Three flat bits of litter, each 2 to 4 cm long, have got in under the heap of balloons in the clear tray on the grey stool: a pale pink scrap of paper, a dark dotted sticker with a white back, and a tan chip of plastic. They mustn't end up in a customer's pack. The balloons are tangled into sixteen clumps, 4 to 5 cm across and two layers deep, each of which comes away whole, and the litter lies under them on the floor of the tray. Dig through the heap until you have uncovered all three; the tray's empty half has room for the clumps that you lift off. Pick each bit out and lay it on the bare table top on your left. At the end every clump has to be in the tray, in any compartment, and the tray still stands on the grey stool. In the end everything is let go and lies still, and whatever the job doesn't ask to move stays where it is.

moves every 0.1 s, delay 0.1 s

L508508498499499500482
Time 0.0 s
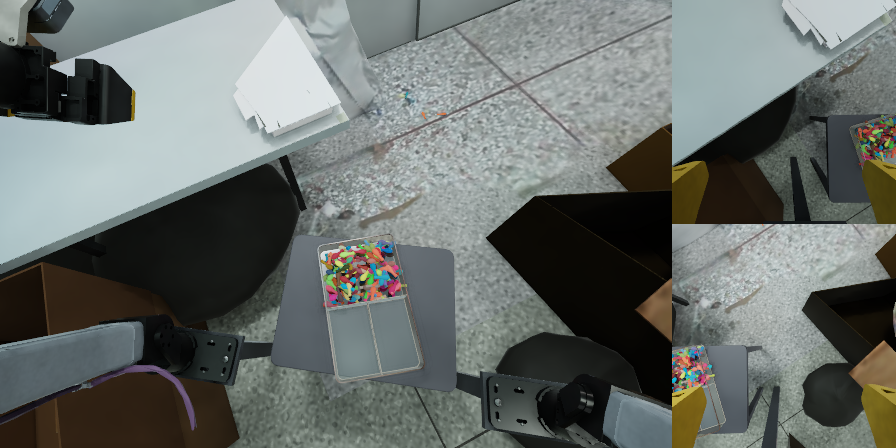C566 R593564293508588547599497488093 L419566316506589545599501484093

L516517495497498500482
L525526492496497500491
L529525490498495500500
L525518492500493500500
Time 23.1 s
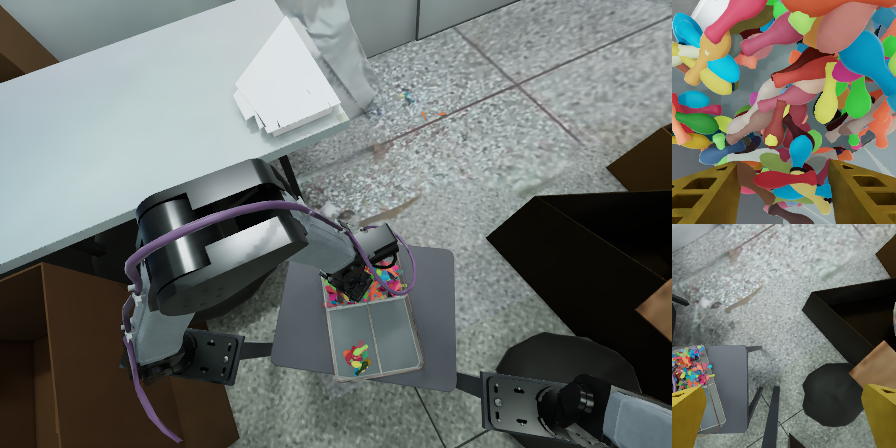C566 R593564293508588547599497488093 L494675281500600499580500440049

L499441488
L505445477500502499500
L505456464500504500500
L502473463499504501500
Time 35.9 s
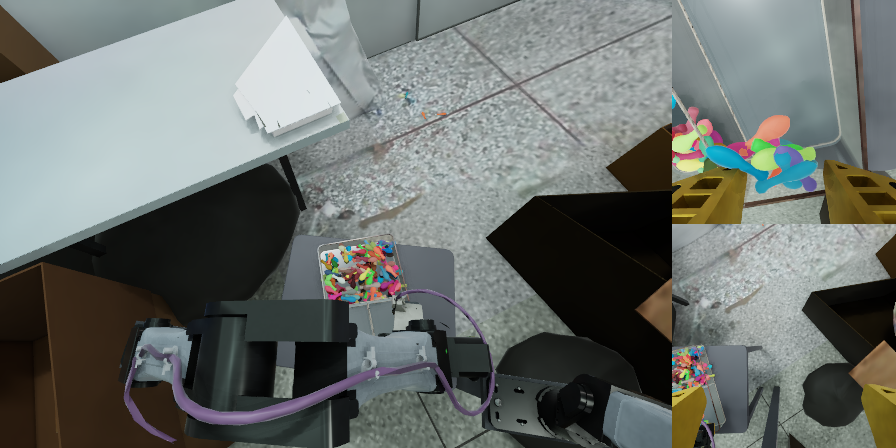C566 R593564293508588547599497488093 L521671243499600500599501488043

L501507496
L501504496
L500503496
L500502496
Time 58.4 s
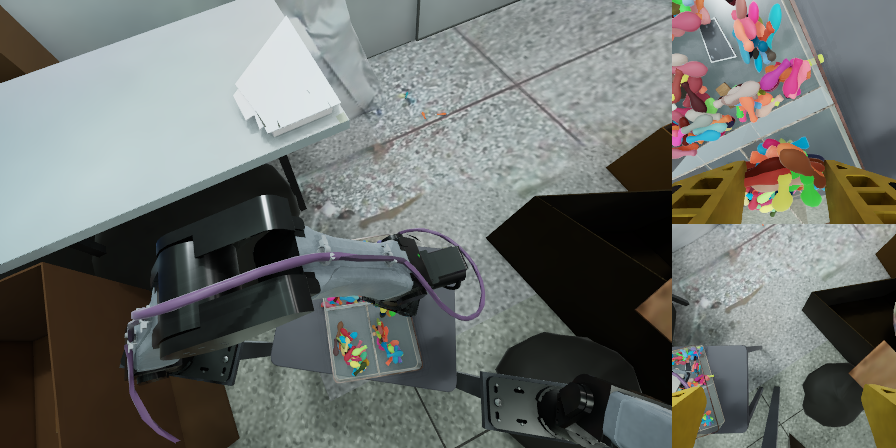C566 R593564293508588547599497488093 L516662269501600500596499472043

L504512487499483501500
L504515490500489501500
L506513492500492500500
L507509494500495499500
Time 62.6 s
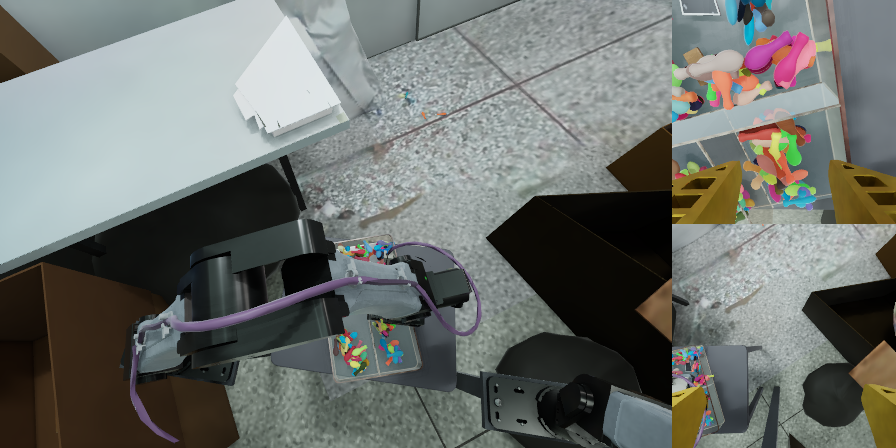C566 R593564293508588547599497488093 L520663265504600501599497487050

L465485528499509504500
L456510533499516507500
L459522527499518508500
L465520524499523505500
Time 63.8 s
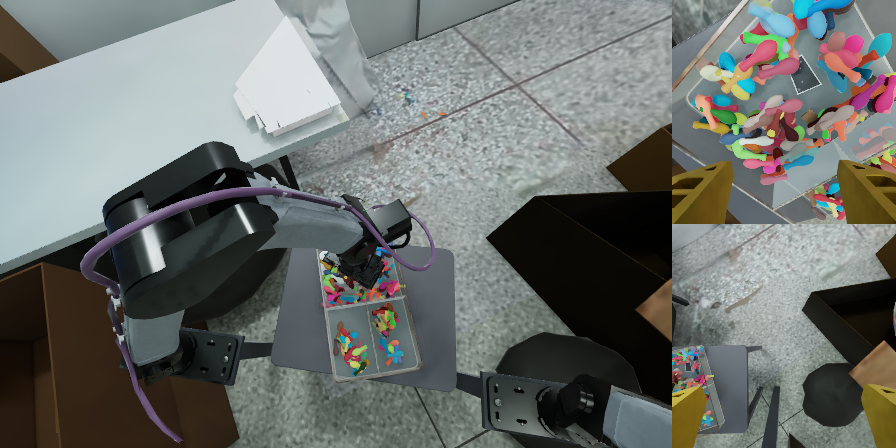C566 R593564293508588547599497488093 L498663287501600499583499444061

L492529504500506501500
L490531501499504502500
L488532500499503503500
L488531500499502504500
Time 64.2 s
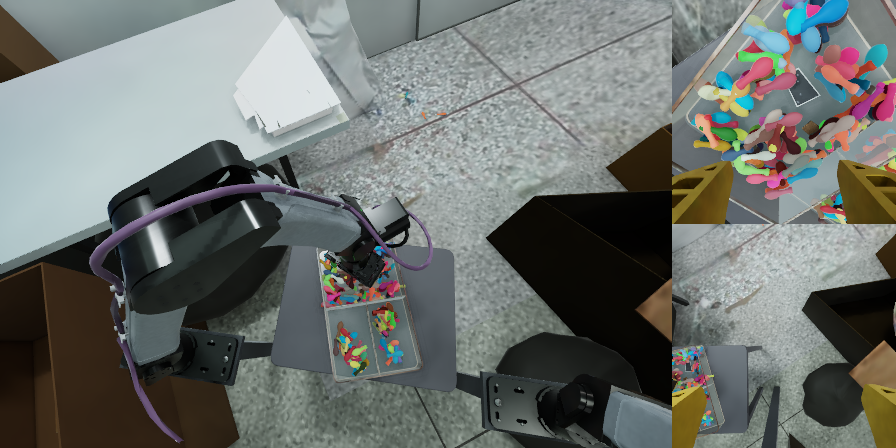C566 R593564293508588547599497488093 L499665288503600501580498440061

L488531500499502503500
L489531500499501503500
L489528500499501503500
L488525500499501503500
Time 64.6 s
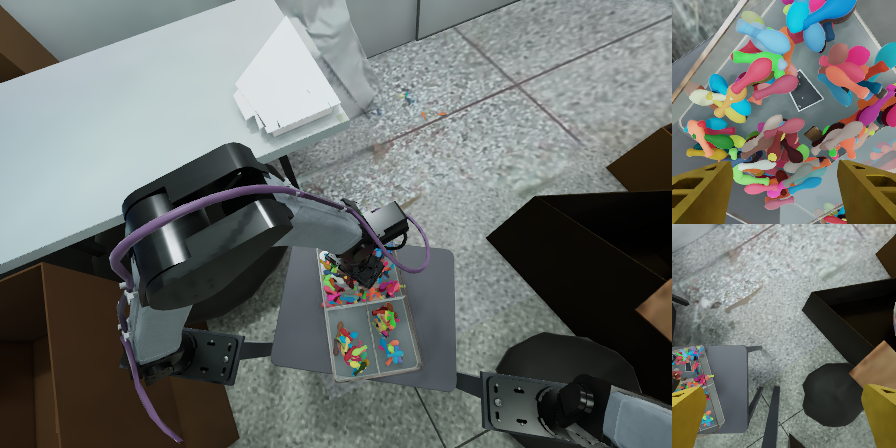C566 R593564293508588547599497488093 L499669288503600501580498440061

L488522500499501503500
L488521500499501503500
L487521499498501504500
L486521499498501504500
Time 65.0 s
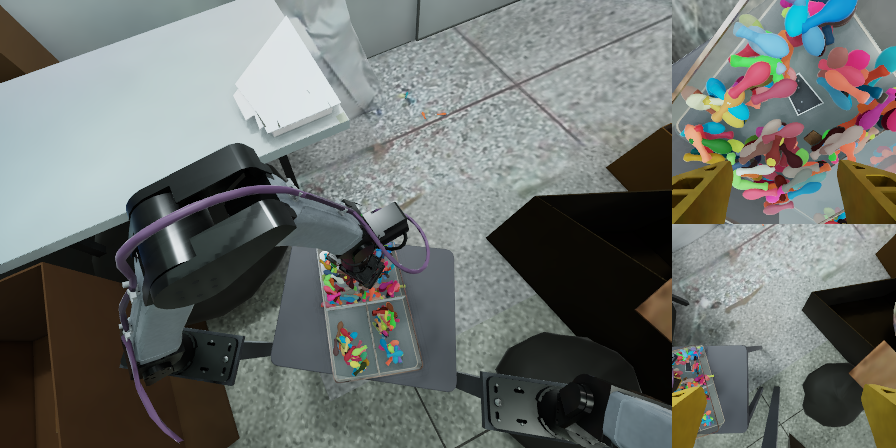C566 R593564293508588547599497488093 L500669288503600501580498440061

L487518499498501504500
L492511499
L499504500
hold
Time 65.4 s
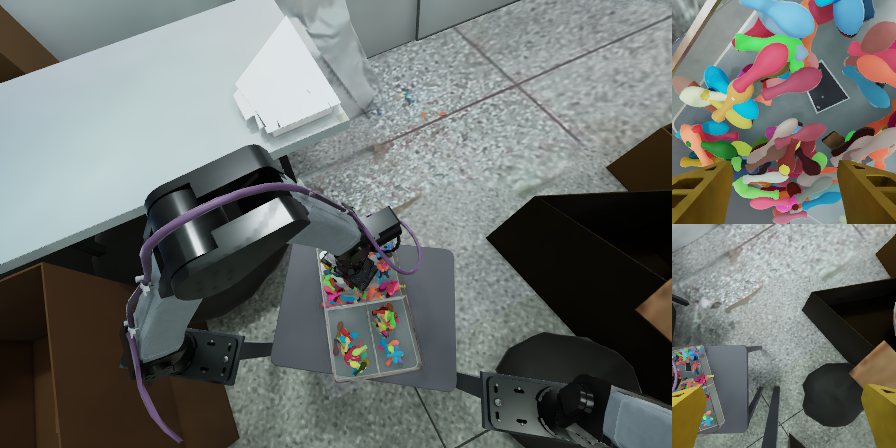C566 R593564293508588547599497488093 L496674288500600499580500440061

hold
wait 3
L500502500
L501505500
L501507500
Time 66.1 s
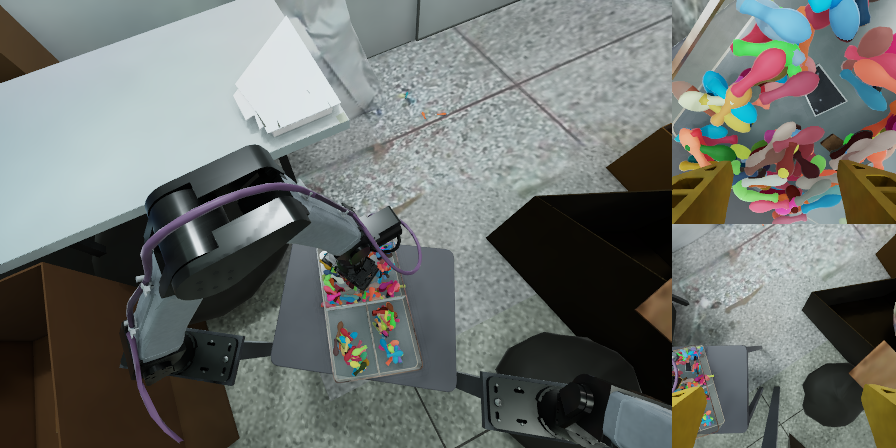C566 R593564293508588547599497488093 L496675288500600499579500439061

L503507501
L504506502
L505506503
L505506503
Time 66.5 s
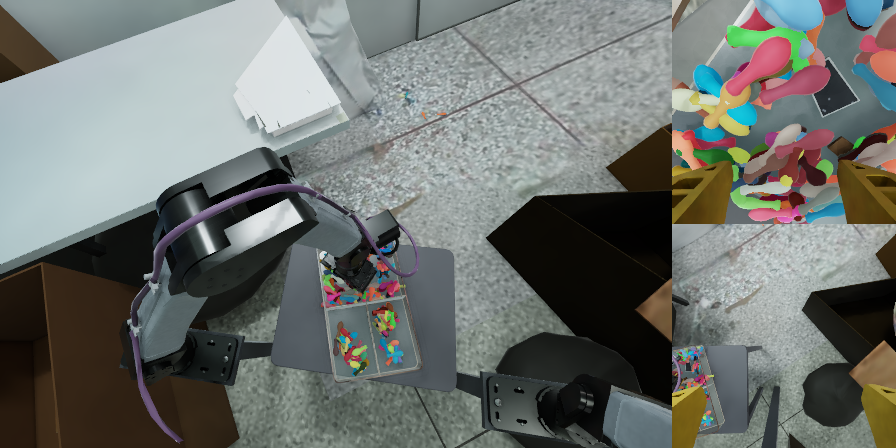C566 R593564293508588547599497488093 L495678287498600498579500439061

L504506502
L505504502
L504502502
L504501502501500499494
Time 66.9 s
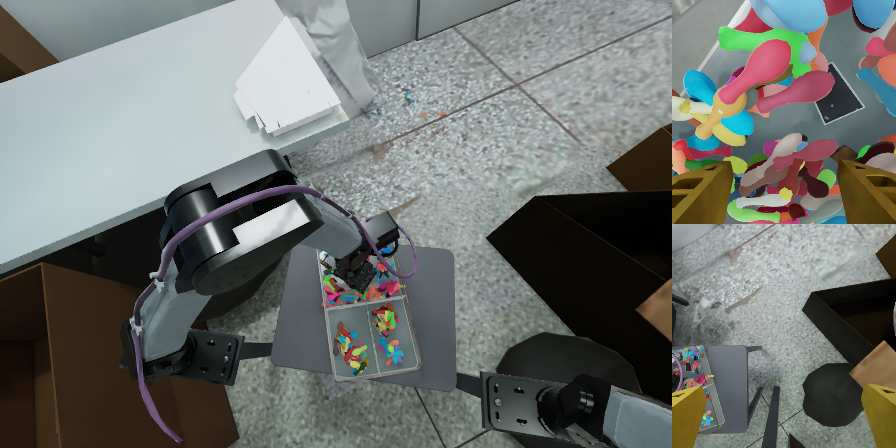C566 R593564293508588547599497488093 L496679287499600498579500439061

L503500502501500499494
L503500501501500499488
L503500501501500499488
L502500501500500500488
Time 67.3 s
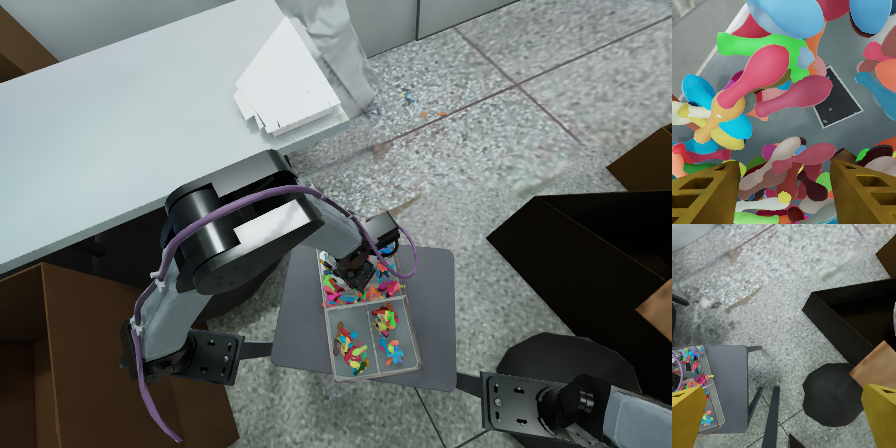C566 R593564293508588547599497488093 L496679288500600499579500439046

L501500500500500500488
L501500500500500500488
L501499500500500500488
L501499501500500500488
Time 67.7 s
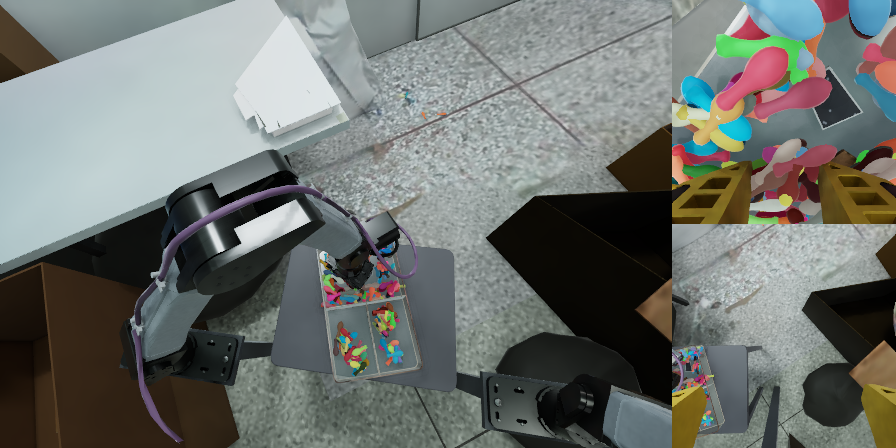C566 R593564293508588547599497488093 L496679288500600499579500439036

L501499501500500500494
L501499501500500500494
L500484500500500500494
L498469499500500500504
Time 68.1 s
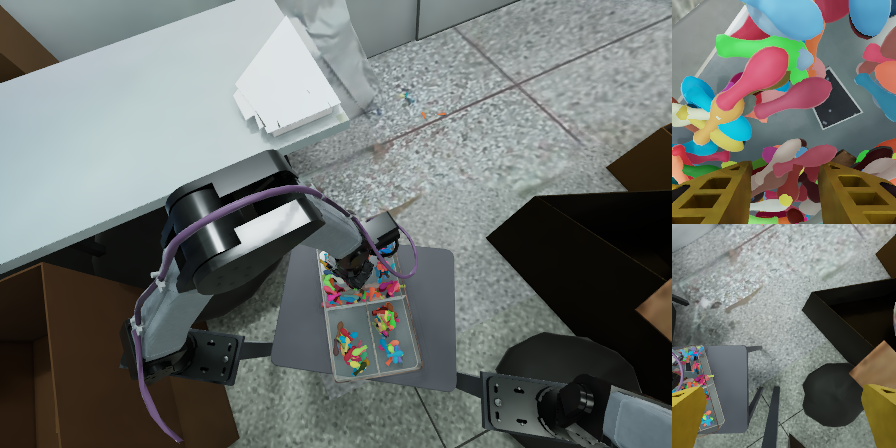C566 R593564293508588547599497488093 L496679288500600499579500439036

L498450497
L500432496
L501429489
L497437480500498500500
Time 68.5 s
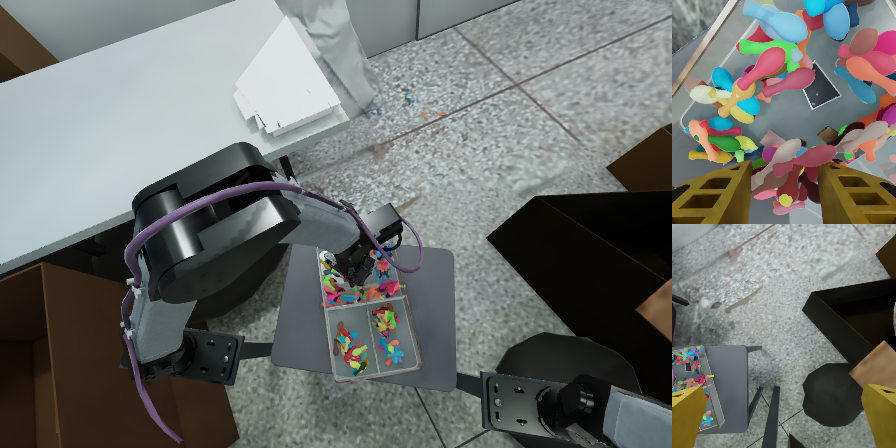C566 R593564293508588547599497488093 L497665288502600500579499439036

L494466466499491502500
L492490457498482503500
L489502457498475504500
L490502462499470502500
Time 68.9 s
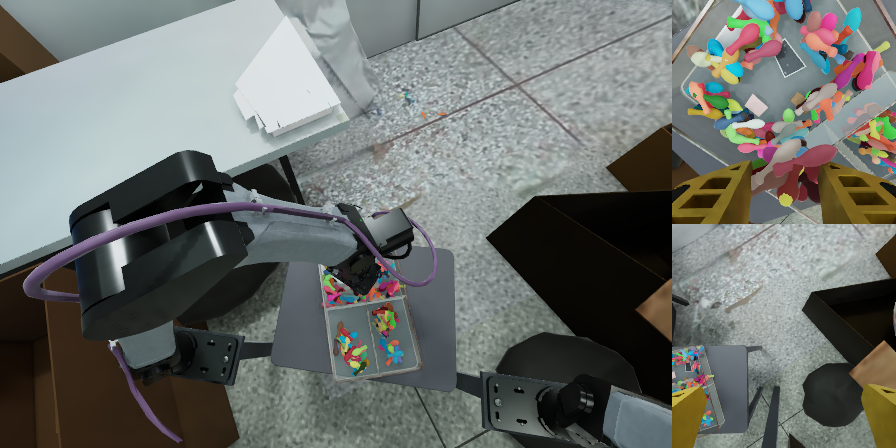C566 R593564293508588547599497488093 L497660277499600499584500445036

L497497471501467499500
L500494475501466498500
L504491479502466496500
L505490480502467496500
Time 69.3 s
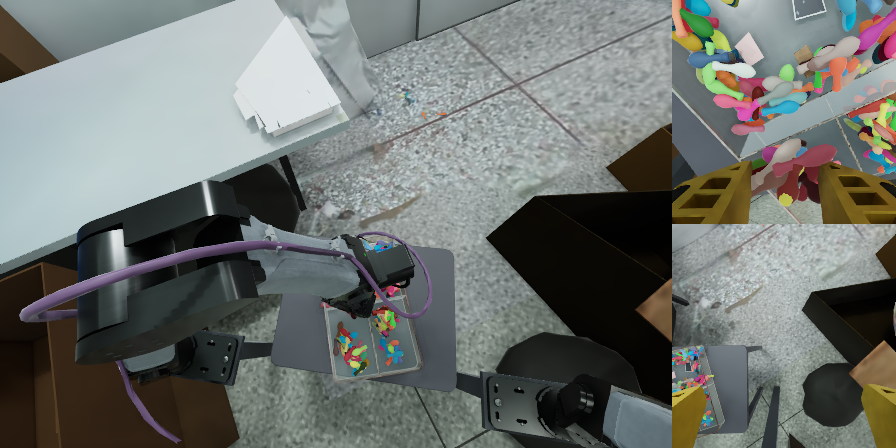C566 R593564293508588547599497488093 L495662268496600498595503470036

L504499483502473496500
L504506485502479496500
L503510489502485496500
L501511492501489497500
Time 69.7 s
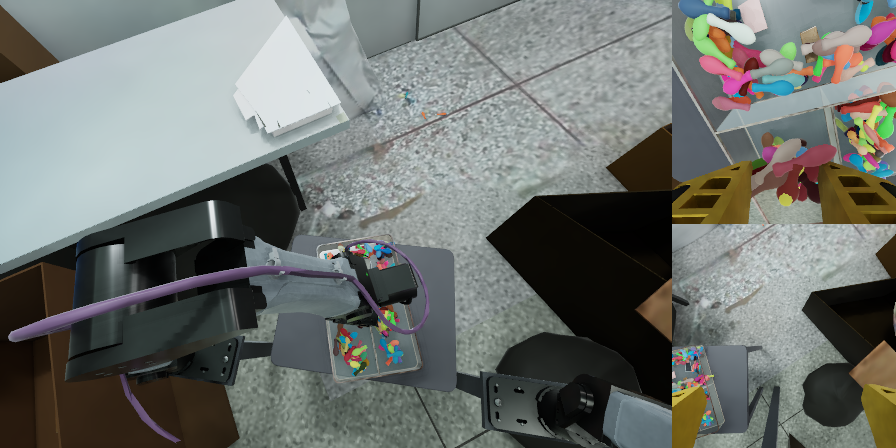C566 R593564293508588547599497488093 L496664264499600499599501489036

L498513495501492499500
L496514496500494500500
L495513496500496500500
L495512497
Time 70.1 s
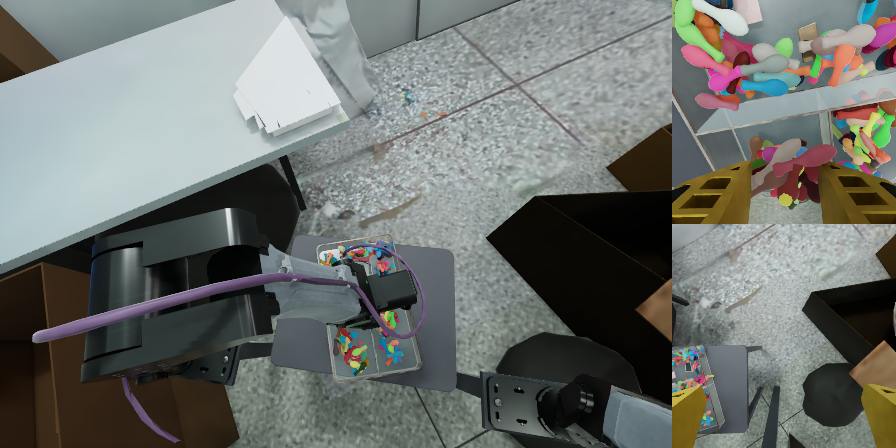C566 R593564293508588547599497488093 L497667263500600500600500494036

L495512497
L496512497
L495511496
L495508496
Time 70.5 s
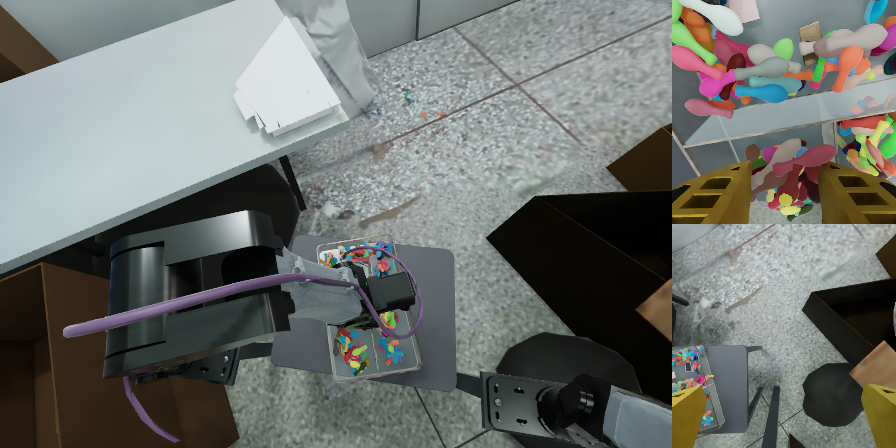C566 R593564293508588547599497488093 L497670263501600500600499494036

L495505496
L494503496
L493502496
L493502496
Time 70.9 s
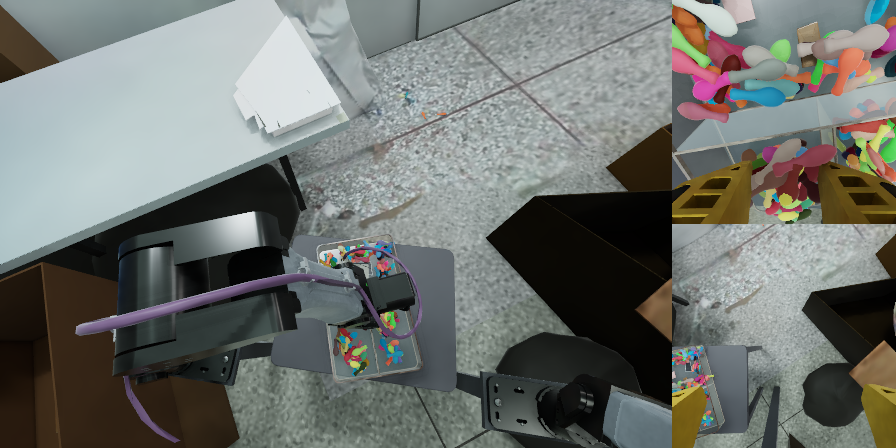C566 R593564293508588547599497488093 L497671263501600500600499495036

L494501497
L498500498
hold
hold
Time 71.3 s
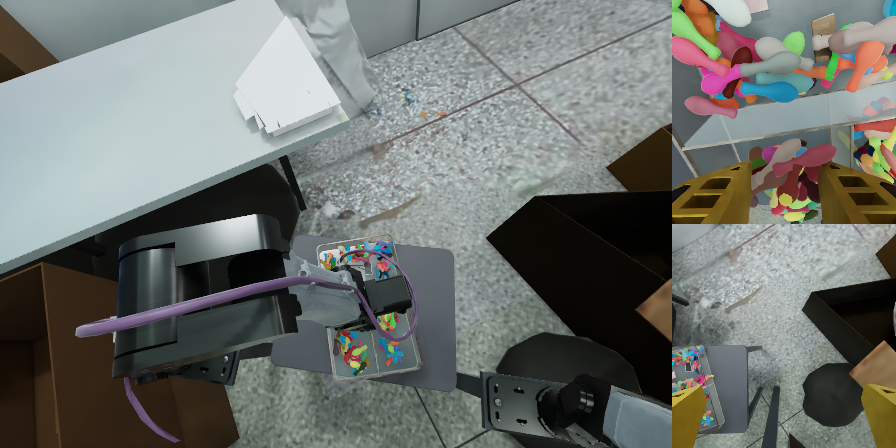C566 R593564293508588547599497488093 L496672262500600499600500496036

hold
hold
L500499501500500500514
L500499501500500500508
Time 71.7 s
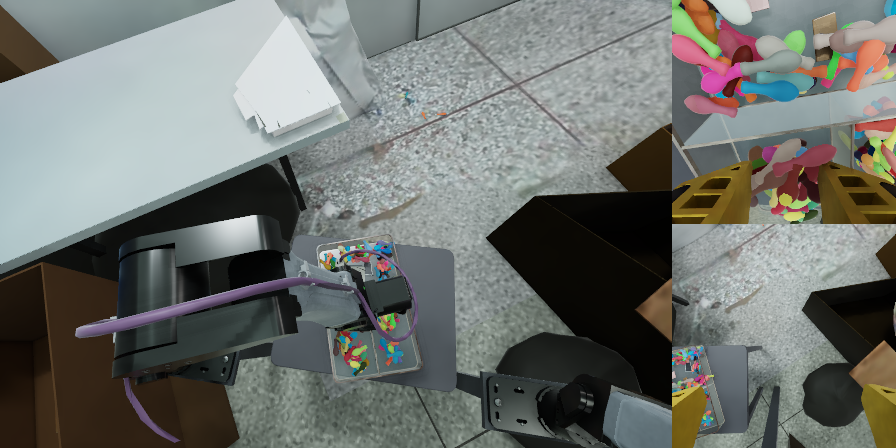C566 R593564293508588547599497488093 L496672262500600499600500496039

hold
hold
hold
hold
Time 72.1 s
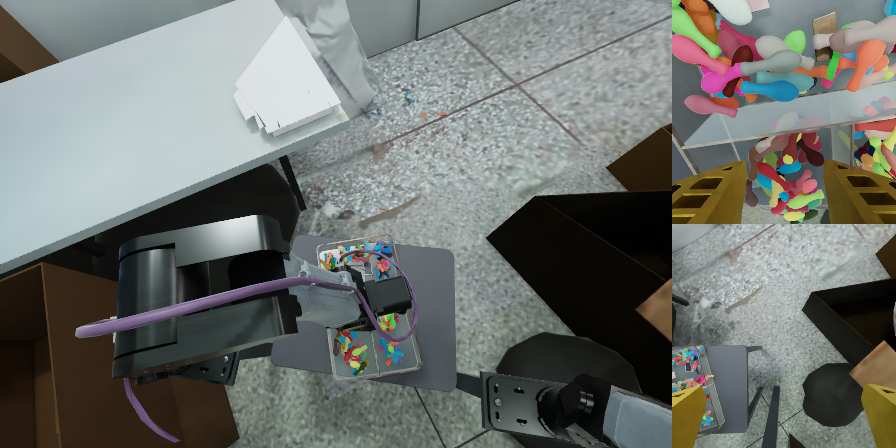C566 R593564293508588547599497488093 L496672262500600499600500496044

hold
L500487501
L499474502
L500466508
L502462514
L503474527500493500500
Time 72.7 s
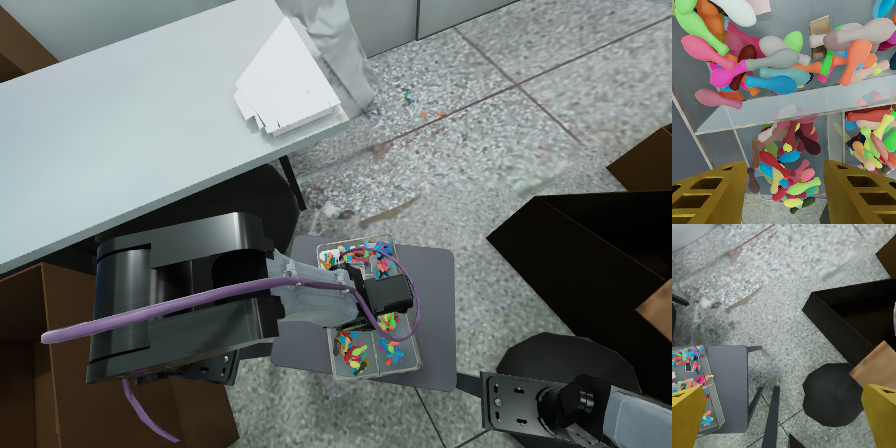C566 R593564293508588547599497488093 L496666263501600500600499497044

L504486537500487501500
L504492531500489501500
L503504523500492501500
L500515514499494502500
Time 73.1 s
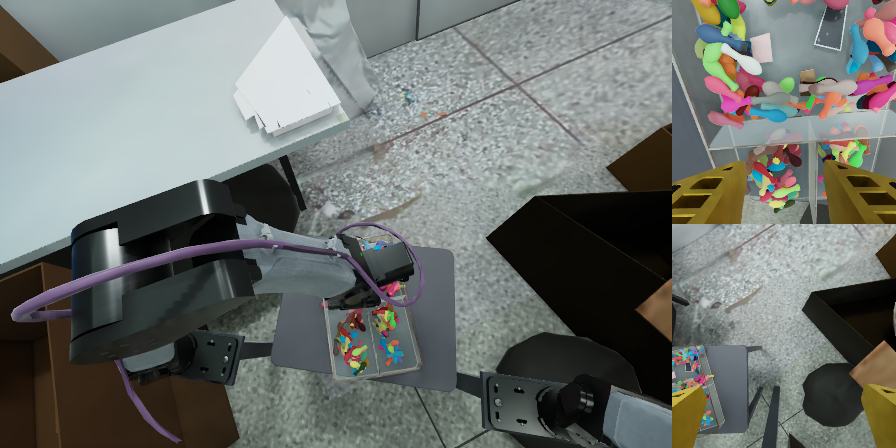C566 R593564293508588547599497488093 L498662273503600501600497508044

L498522512499495503500
L502520514500495501500
L508511513501496499500
L511509511501497497500
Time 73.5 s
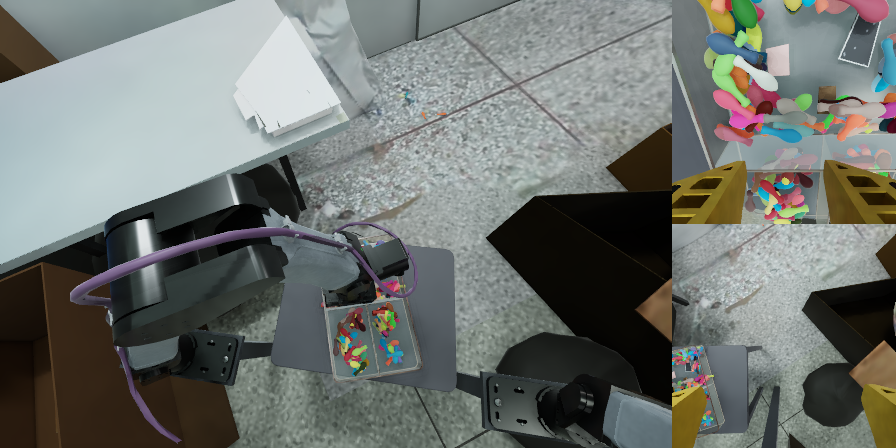C566 R593564293508588547599497488093 L495668274498600498599503511044

L511509509501498497500
L508512508501498498500
L506512507
L507511507
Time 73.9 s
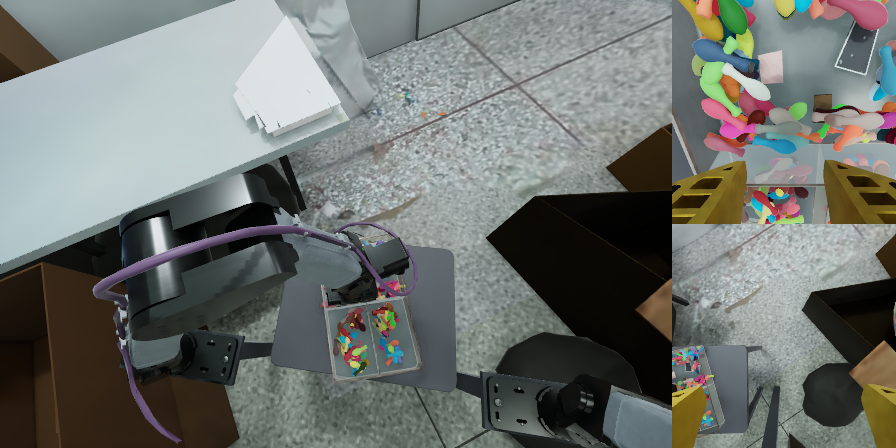C566 R593564293508588547599497488093 L495671275498600499599502511044

L507511507501498498500
L507510507
L506508507
L506505507
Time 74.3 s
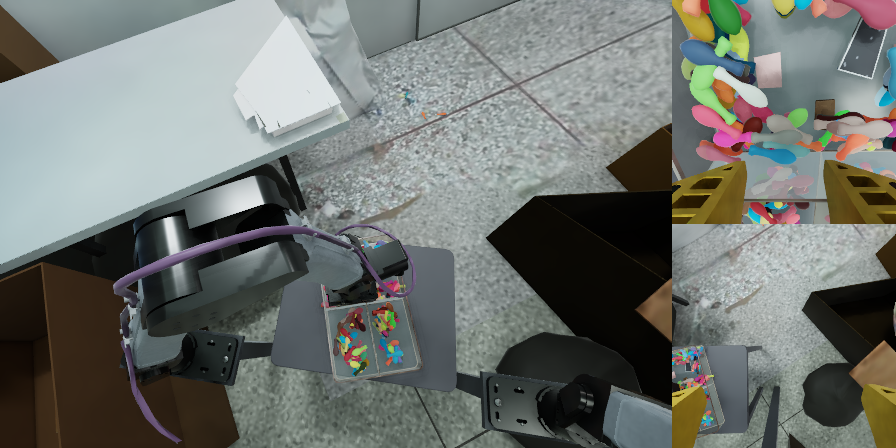C566 R593564293508588547599497488093 L496673275499600499599502511044

L507503507
L506503506
L505503506
L504502505
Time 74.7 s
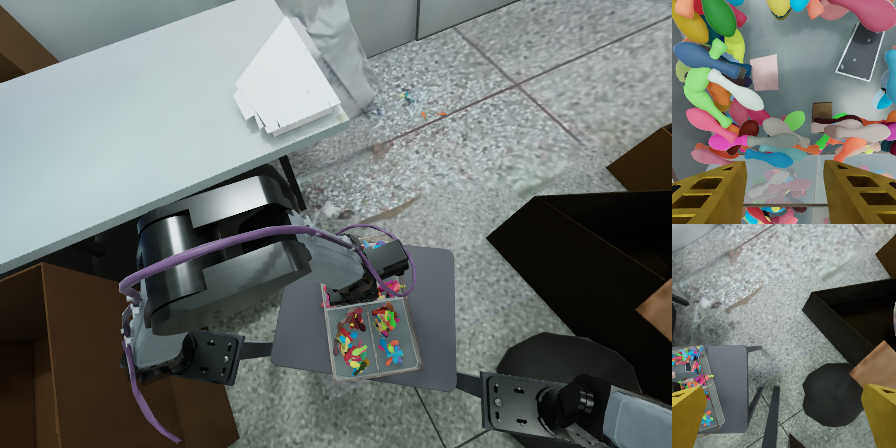C566 R593564293508588547599497488093 L497674276499600499599501512044

L503501504
L502500502
hold
hold
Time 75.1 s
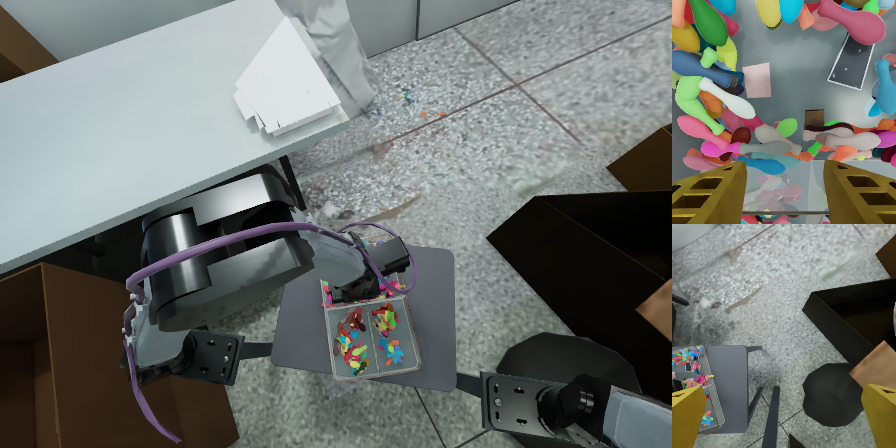C566 R593564293508588547599497488093 L497674277500600500599500513044

hold
L500503500
L501505500
L501507500
L501507501
L501506501
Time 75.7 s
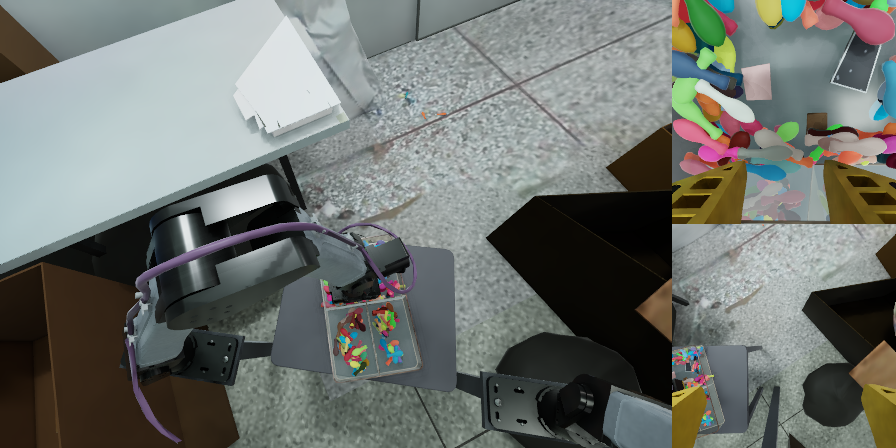C566 R593564293508588547599497488093 L497676277499600499599501513044

L502506501
L501506500
L501506500
L500505500
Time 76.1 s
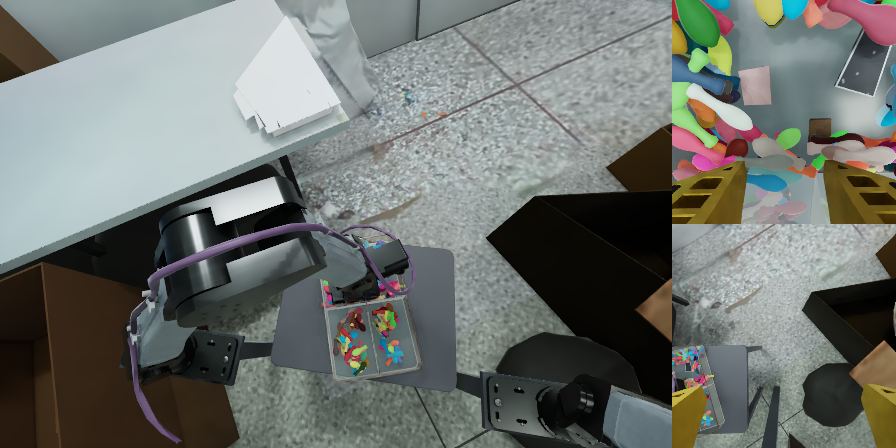C566 R593564293508588547599497488093 L497678277500600499599500513044

L500504500
L499502500500500500494
L499501500500500500494
L499501500500500500488
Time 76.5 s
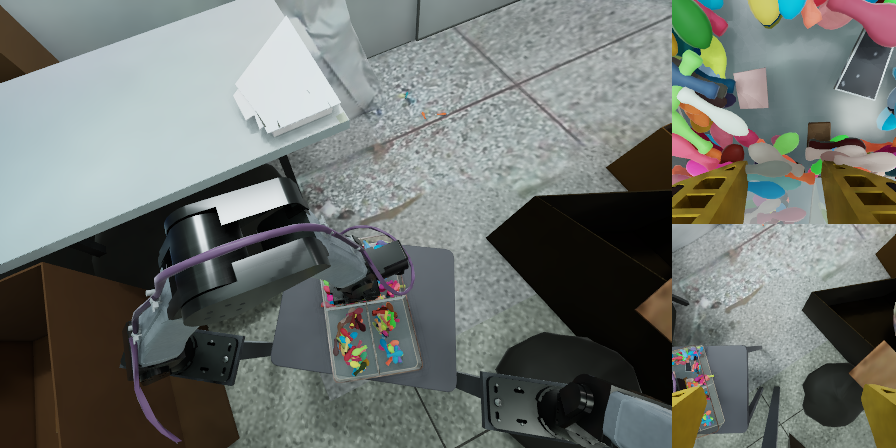C566 R593564293508588547599497488093 L497679277500600500599500513038

L499501499500500500488
L499501499500500500488
L498501499500500500488
L498501499500500500494
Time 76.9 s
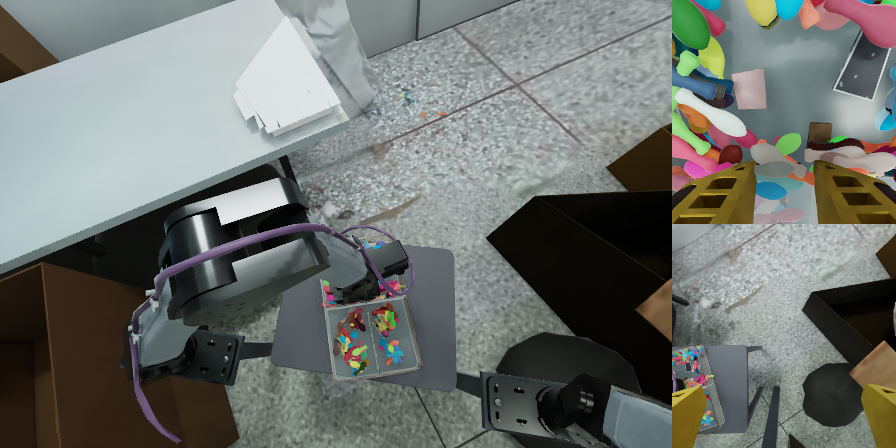C566 R593564293508588547599497488093 L498679277501600500599499513031

L498501499500500501494
L496486498500500501494
L494472498500500501504
L494454496
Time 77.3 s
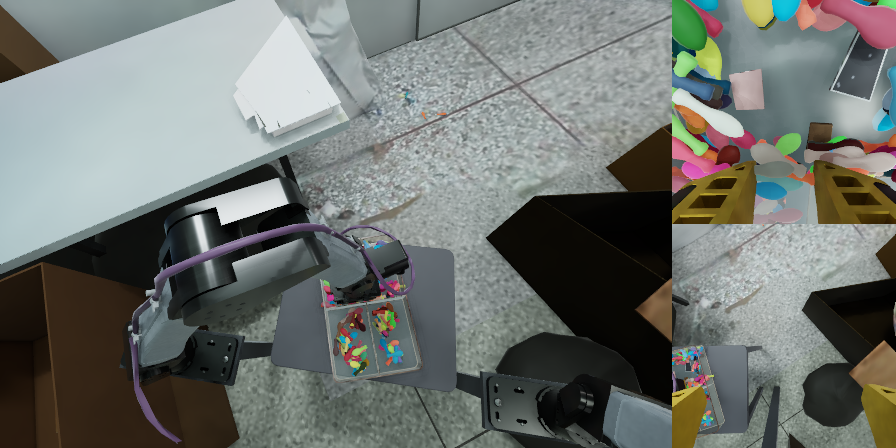C566 R593564293508588547599497488093 L497678277500600500599500513031

L496437496
L500436488
L497445477
L492467463499501503500
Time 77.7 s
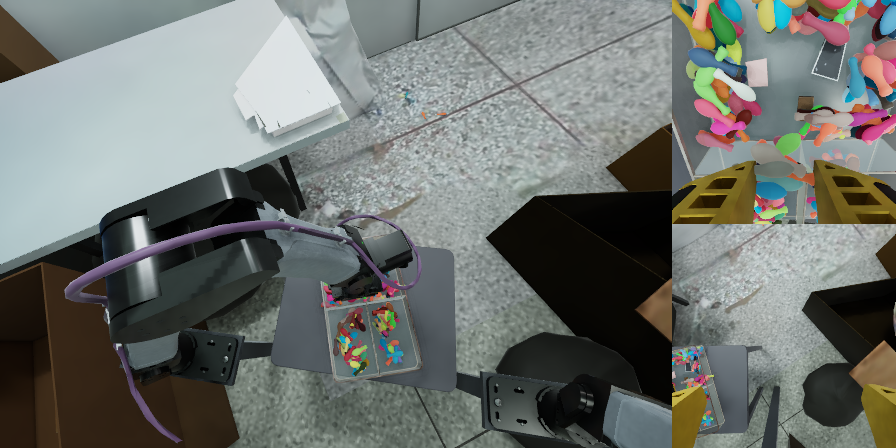C566 R593564293508588547599497488093 L499662276504600501599496515031

L490484452499502504500
L488493452499501504500
L490494454
L495491458
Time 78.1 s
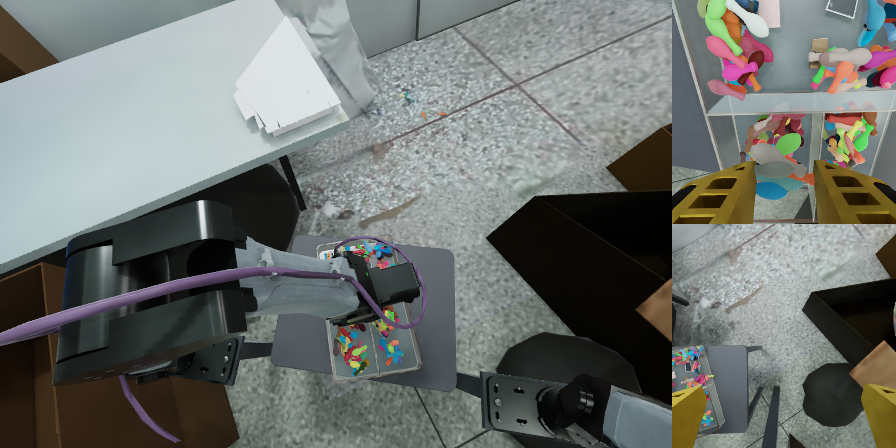C566 R593564293508588547599497488093 L496662261499600499599501511031

L499488470
L501491474501498497500
L502495477501497497500
L502498477501498497500
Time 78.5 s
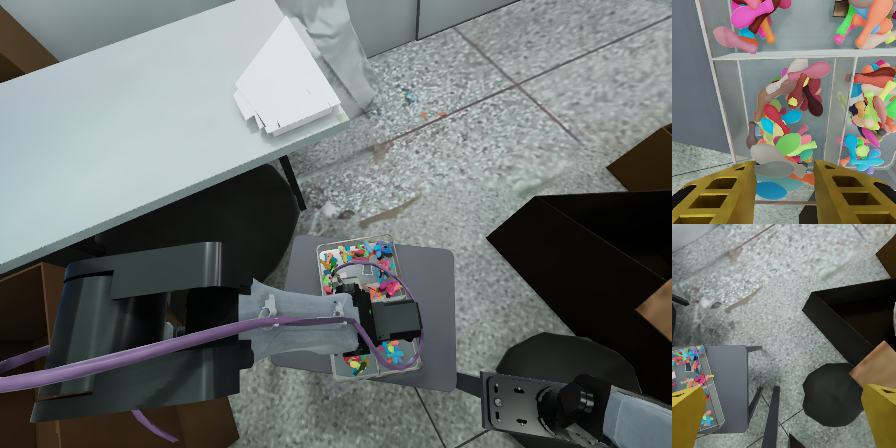C566 R593564293508588547599497488093 L495663253497600499599503513031

L504499478501499496500
L503498485500499497500
L501502492
L500504495
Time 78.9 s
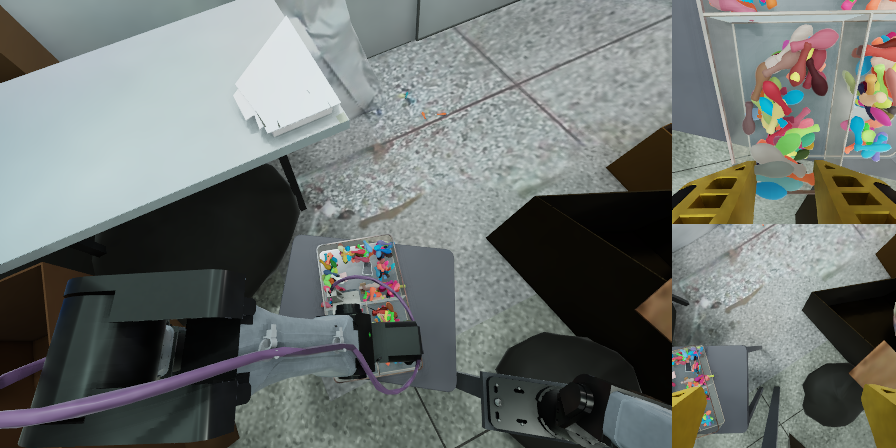C566 R593564293508588547599497488093 L496663248499600500599501514031

L499507496
L497510495
L496510495
L496510495
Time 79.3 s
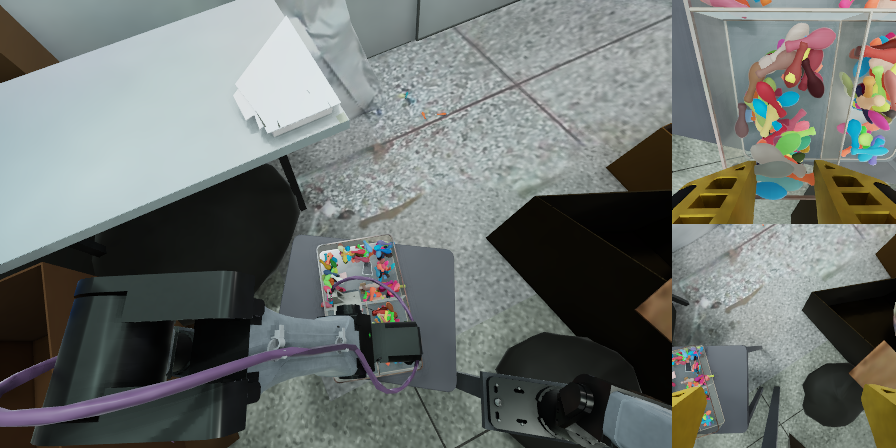C566 R593564293508588547599497488093 L497666248500600500599500515031

L497508495
L497505495
L497502495
L497501495
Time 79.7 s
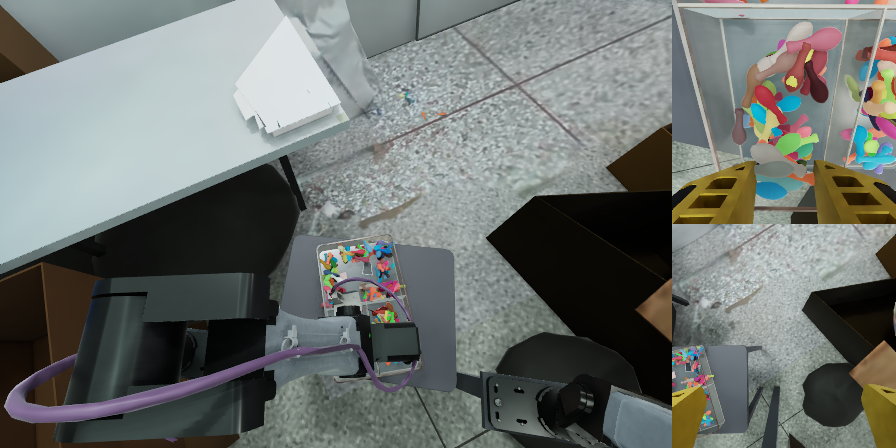C566 R593564293508588547599497488093 L497668248501600500599499515031

L496501495
L496501495
L496500495
L497500497
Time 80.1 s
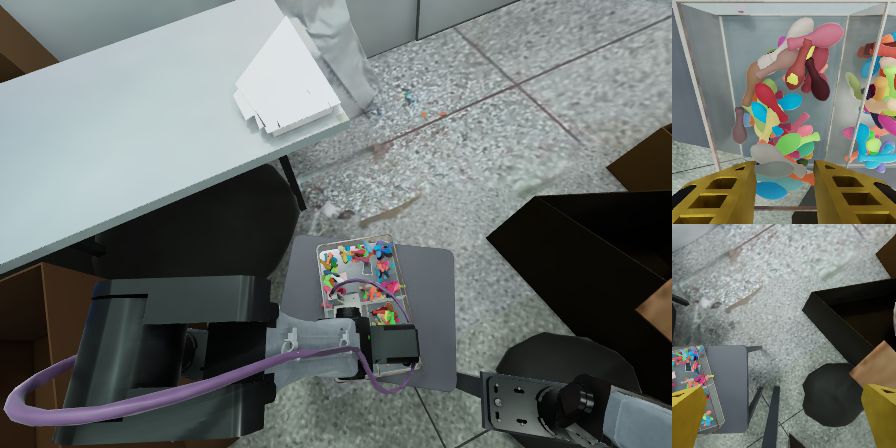C566 R593564293508588547599497488093 L496668247500600500599500514031

L498500499
hold
hold
hold
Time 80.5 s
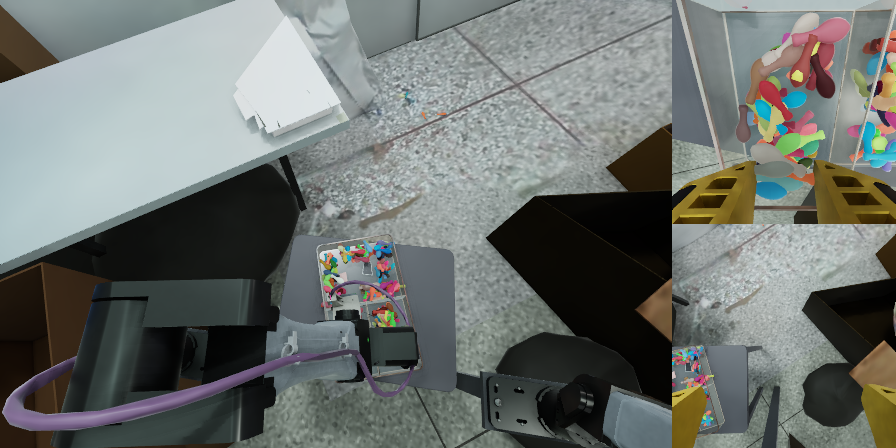C566 R593564293508588547599497488093 L496668247500600500599500514031

L500499500500500500514
L500499500500501500510
L500499500500501500506
hold
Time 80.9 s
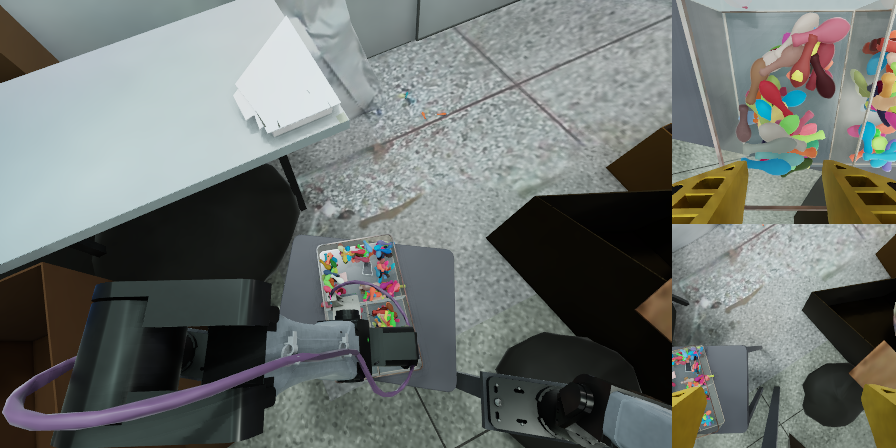C566 R593564293508588547599497488093 L496668247500600500599500514041

hold
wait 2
L502485506
L503471513
L509470526500498500500
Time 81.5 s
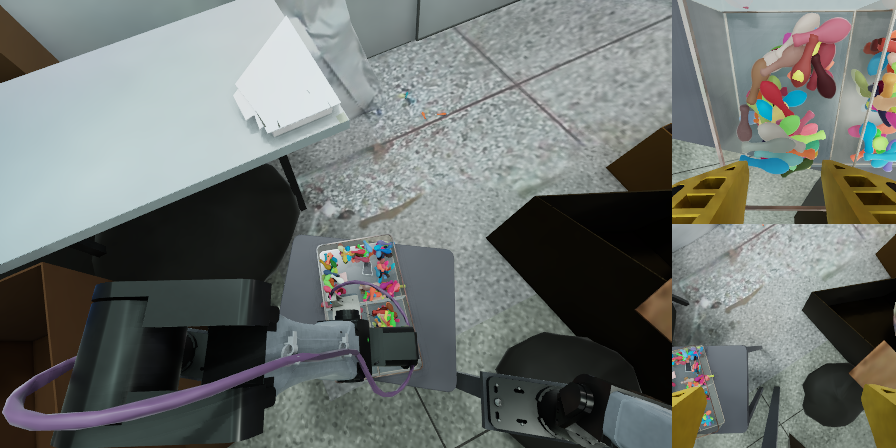C566 R593564293508588547599497488093 L495667247498600500599502513041

L518471538500496498500
L520480536500496497500
L516489537500495499500
L514496537500494501500
